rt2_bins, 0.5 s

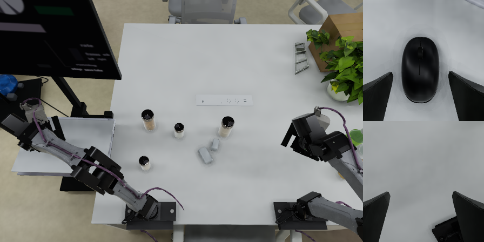R 220 -266 200, 50 -27 -82, -47 -89 0, 87. L 251 709 181, 52 29 -80, 39 -92 -8, 77. Camera -124 193 1064, 46 -1 -89, 0 -100 1

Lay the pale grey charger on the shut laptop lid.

0 128 128 128 128 128 128 0 128 128 129 129 128 127 25
